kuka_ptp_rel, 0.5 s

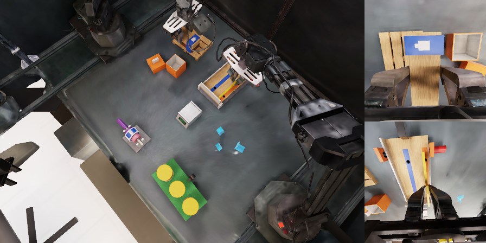R joints -25 28 -8 0 70 69, 201 -43 77, 0 -2 -100, -8 -100 2, 4. L joints 37 -5 34 -4 55 34, 182 213 99, 0 -12 -99, -100 -7 0, 42. Camera -187 -190 793, 19 22 -96, 74 -67 -1

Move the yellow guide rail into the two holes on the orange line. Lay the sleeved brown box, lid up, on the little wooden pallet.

R: PTP_REL {A1 0.02, A2 -0.05, A3 0.23, A4 -0.01, A5 -0.15, A6 0.02}
R: GRIP(0.0)
L: PTP_REL {A1 7.12, A2 7.12, A3 1.04, A4 -1.42, A5 -7.81, A6 7.62}
L: GRIP(0.0)
